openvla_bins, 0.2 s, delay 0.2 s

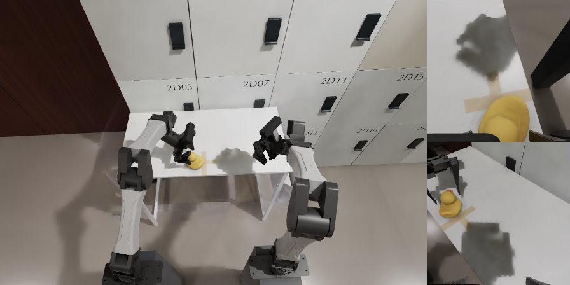R 189 34 984, -59 -12 80, 68 -62 40, 74. L -106 61 1101, 73 48 49, -14 80 -58, 74. Camera 987, -3 -57 -82

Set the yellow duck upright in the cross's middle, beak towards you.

128 128 128 128 128 128 255 128 128 128 128 128 128 253
